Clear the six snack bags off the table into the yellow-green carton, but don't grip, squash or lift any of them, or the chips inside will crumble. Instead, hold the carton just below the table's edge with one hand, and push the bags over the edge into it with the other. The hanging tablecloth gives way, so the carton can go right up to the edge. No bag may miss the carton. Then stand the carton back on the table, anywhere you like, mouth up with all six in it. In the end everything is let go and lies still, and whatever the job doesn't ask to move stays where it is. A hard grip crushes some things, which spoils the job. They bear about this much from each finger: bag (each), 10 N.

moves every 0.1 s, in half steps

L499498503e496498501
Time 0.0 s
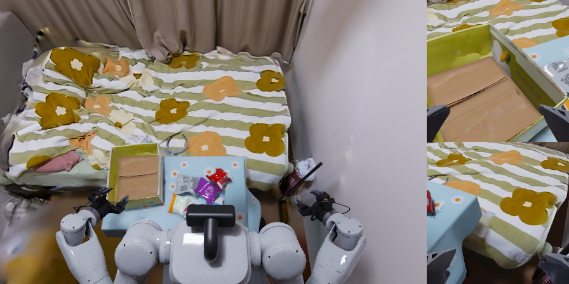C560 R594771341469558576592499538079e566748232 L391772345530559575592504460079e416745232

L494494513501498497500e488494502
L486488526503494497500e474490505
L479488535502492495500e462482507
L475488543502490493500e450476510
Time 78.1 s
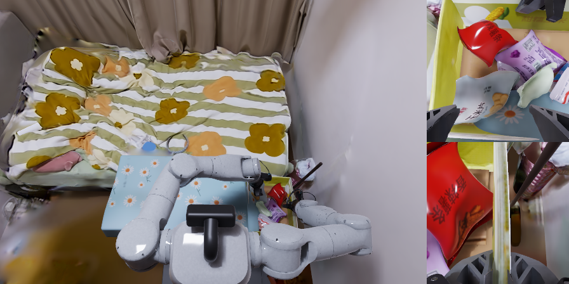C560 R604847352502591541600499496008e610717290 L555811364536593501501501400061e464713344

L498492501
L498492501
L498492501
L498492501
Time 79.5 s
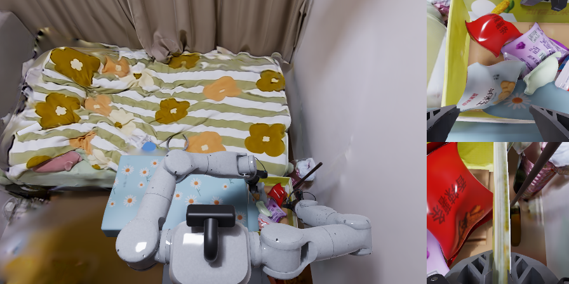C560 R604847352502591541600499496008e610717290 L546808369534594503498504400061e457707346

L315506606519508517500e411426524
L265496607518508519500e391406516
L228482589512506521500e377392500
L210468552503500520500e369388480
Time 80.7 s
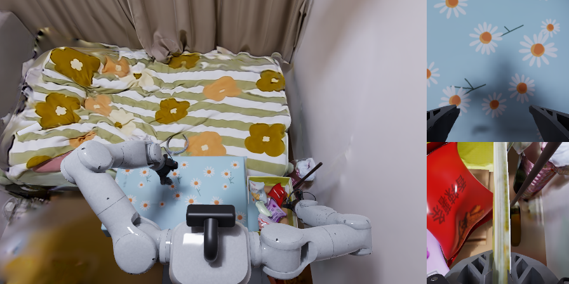C560 R604847352502591541600499496008e610717290 L444795371526596501501500400061e403668330

hold
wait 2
R505486502e504490494
R512450509e513464483
R521402516e523434464
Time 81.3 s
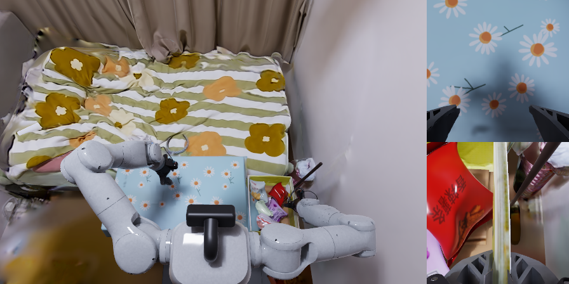C560 R605840352502592540600500496008e611712287 L444795371526596500500500400061e403668330

R524364519502502499492e524412442
R516344509e519406423
R501340504e508412412
R490356491e497430410
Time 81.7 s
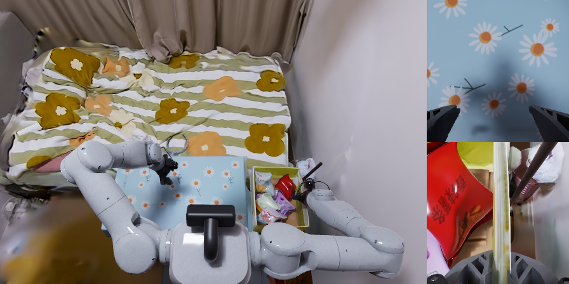C560 R607811351503592540600499495008e614695273 L444795371526596500500500400061e403668330

R487386488e492450420
R490428491e492472448
R495470498e496488478
R499492503
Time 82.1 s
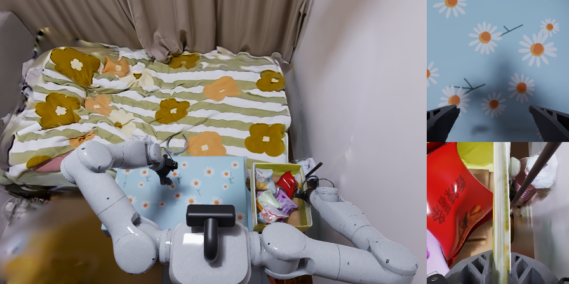C560 R605799349503591541600499495008e613689263 L444795371526596500500500400061e403668330

hold
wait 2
R494500507502498499492e501502504
R474506522e504512518
R446512543505498502492e506524538
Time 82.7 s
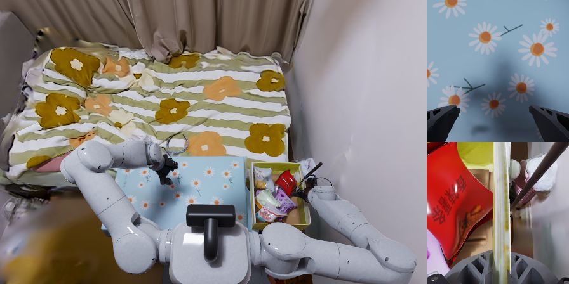C560 R603799353503591542600499495008e614691266 L444795371526596500500500400061e403668330

R416516561508496504492e506536557
R394520566507498502492e503544573
R371520566508498504492e497552586
R353518558506496504492e489556593
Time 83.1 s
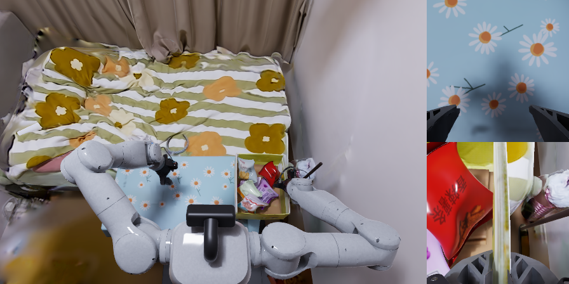C560 R581803366503588547600499495008e614701281 L444795371526596500500500400061e403668330

R347518543e480558597
R346512528499498504492e472556598
R349506512498498505492e463552592
R361500499496498501492e458546583
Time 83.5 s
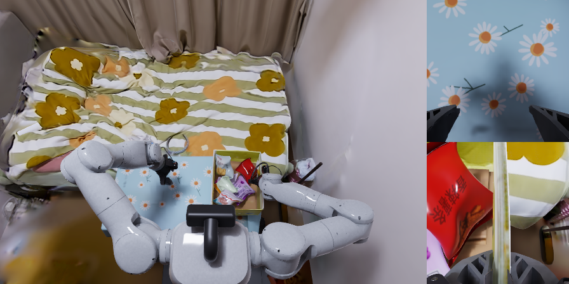C560 R552806370503589545600500494008e608711300 L444795371526596500500500400061e403668330

R378498487494496500492e457540573
R400496481494496500492e460532559
R426494484e467522544
R456496490498498501492e480514527
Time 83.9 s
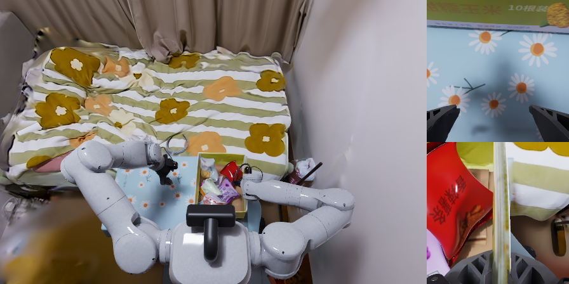C560 R535805367502591541600500495008e601717311 L444795371526596500500500400061e403668330

R482498496e491506512
R496498501
hold
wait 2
R499508503
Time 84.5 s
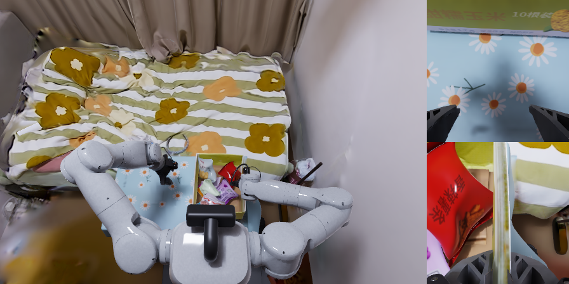C560 R534805366502591541600500495008e600718312 L444795371526596500500500400061e403668330

R497516503501498497492
R497520499
R499518496
R501516497
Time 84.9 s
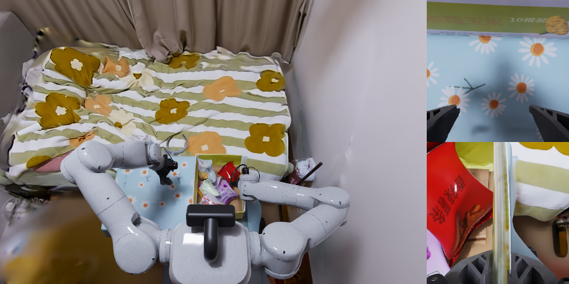C560 R533808367503591542600499496008e599719313 L444795371526596500500500400061e403668330

R501516496
R502514493
R502512493
R504510492
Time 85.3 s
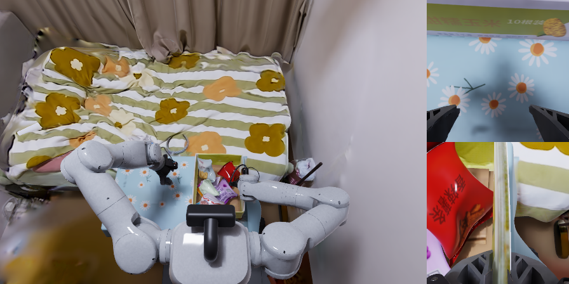C560 R533809368502591542600500496008e599720313 L444795371526596500500500400061e403668330

R504508492
R504508492499500498520
R504508492499500498520
R504508492497500499515
hold
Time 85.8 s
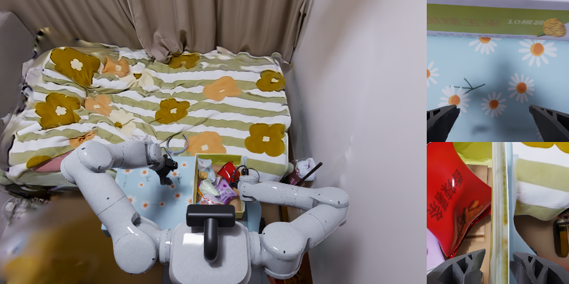C560 R533810367503591542600499496027e599720313 L444795371526596500500500400061e403668330

hold
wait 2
R500488500
R500476500
R499466504
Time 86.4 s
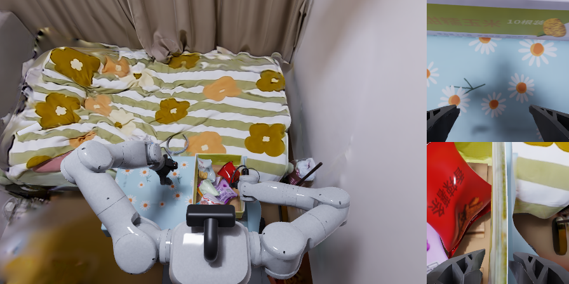C560 R533807366503591541600499496027e599719313 L444795371526596500500500400061e403668330

R500464506
R500472506
R500472506
R500468506
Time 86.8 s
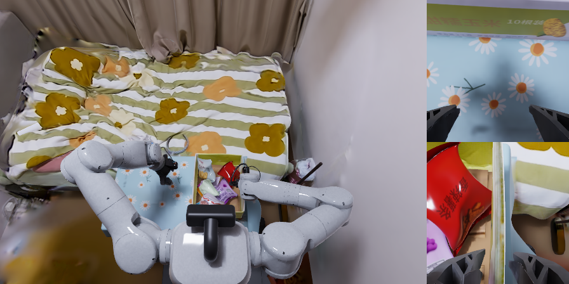C560 R533802366503591541600499496027e600717312 L444795371526596500500500400061e403668330

R501466508
R500466506
R500466506
R498464507
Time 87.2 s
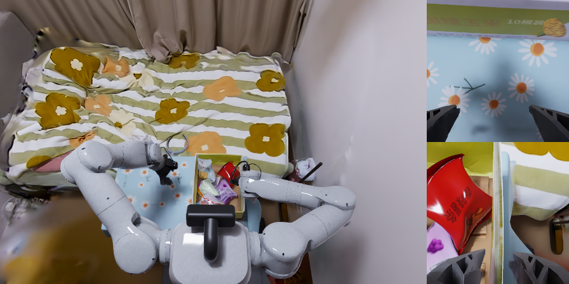C560 R533796366503591541600499496027e601715312 L444795371526596500500500400061e403668330

R500464506
R500466506
R500466506
R500464506
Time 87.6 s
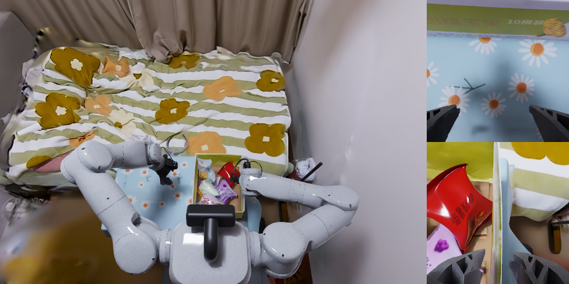C560 R533790366503591541600499496027e602713312 L444795371526596500500500400061e403668330

R500464506
R500472506e504476505
R500484506e502480506
R502492506
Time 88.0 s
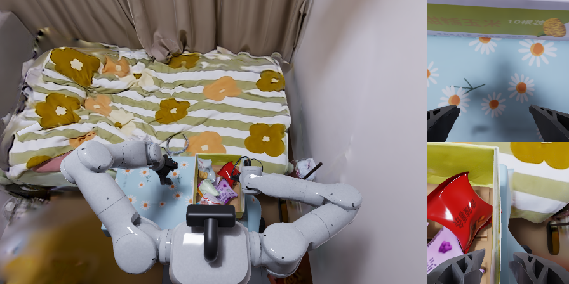C560 R533786366503591541600498496027e603710312 L444795371526596500500500400061e403668330

R501496502
hold
hold
hold
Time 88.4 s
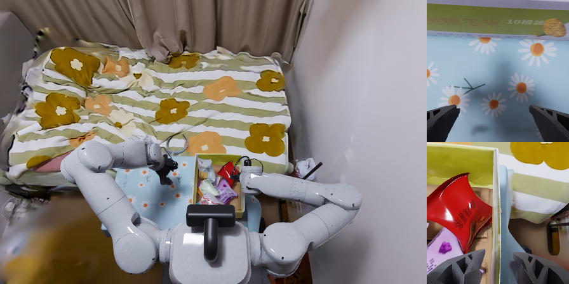C560 R533786367503591542600499496027e603709312 L444795371526596500500500400061e403668330

hold
hold
hold
hold
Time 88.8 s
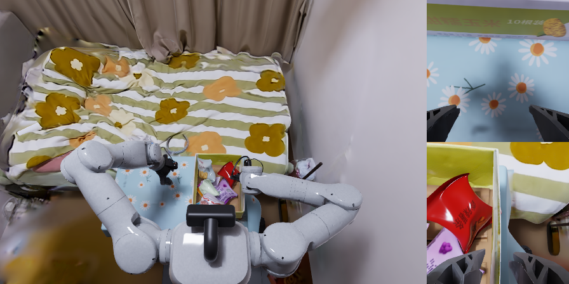C560 R533786367503591542600499496027e603709312 L444795371526596500500500400061e403668330

hold
hold
hold
hold
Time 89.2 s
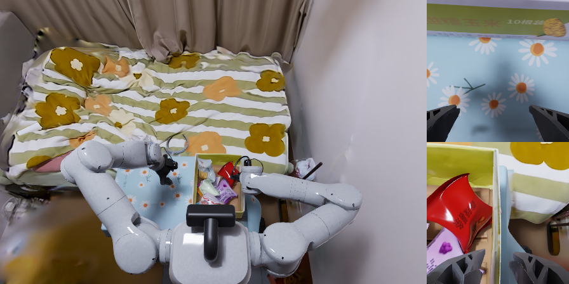C560 R533786367503591542600499496027e603709312 L444795371526596500500500400061e403668330

done
